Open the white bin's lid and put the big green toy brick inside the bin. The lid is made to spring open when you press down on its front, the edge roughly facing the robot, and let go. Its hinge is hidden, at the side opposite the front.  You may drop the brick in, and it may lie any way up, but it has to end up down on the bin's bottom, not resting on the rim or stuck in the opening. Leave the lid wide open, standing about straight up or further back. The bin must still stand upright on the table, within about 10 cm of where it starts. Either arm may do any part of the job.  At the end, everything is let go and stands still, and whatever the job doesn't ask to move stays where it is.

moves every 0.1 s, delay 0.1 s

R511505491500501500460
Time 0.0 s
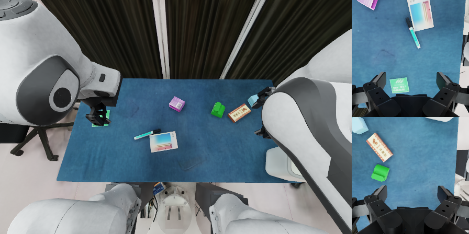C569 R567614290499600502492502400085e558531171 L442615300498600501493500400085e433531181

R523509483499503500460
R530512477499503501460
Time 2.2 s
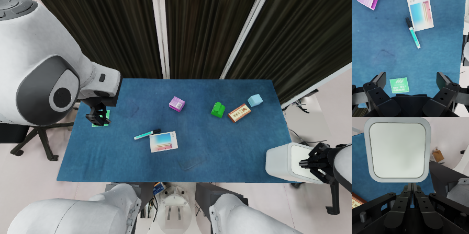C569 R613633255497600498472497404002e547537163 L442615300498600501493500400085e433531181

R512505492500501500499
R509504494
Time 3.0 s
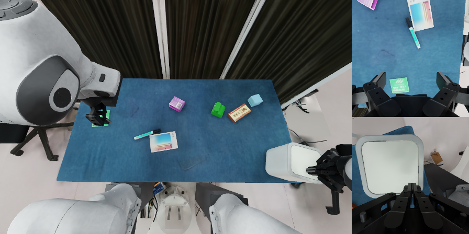C569 R620635250496600497469496405002e548536164 L442615300498600501493500400085e433531181

R503501498
hold
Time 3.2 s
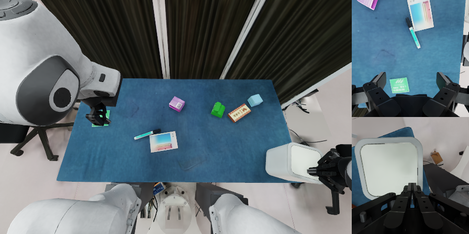C569 R621636249496600498469496405002e548536164 L442615300498600501493500400085e433531181

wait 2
R511511498501500498499
R521522495503500496499
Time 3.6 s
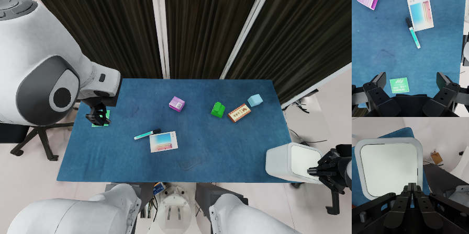C569 R622636249497600498469497405002e549535165 L442615300498600501493500400085e433531181

R516520495503500497499
R504513498
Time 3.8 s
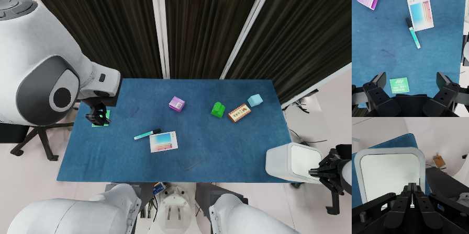C569 R626641248499600500469500405002e550534167 L442615300498600501493500400085e433531181

R498508501
R499510501
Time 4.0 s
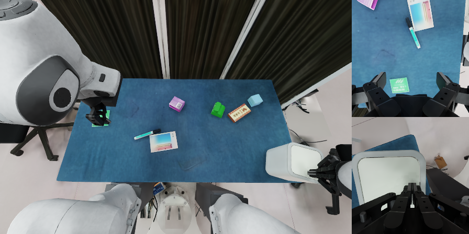C569 R626643248500600501469500405002e550533168 L442615300498600501493500400085e433531181

R500509500
R501506500
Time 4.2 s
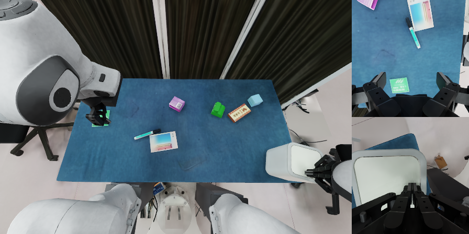C569 R626645248500600500469500405002e551532169 L442615300498600501493500400085e433531181

R500506500
R499506500
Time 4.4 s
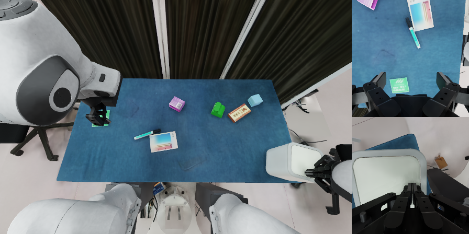C569 R626645248500600501469501405002e551532169 L442615300498600501493500400085e433531181

R499507500
R498487498
